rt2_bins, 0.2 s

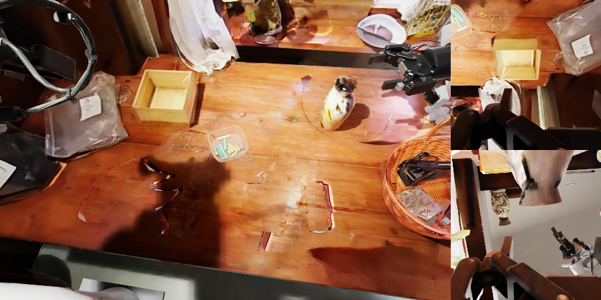R 599 -256 204, -22 97 -7, -97 -21 9, 88. L 345 340 393, 48 2 -88, -1 100 2, 89. Camera 69 -2 705, 48 12 -87, 15 -99 -5

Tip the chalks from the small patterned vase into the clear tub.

0 128 128 127 129 128 128 2 128 128 128 128 128 128 0
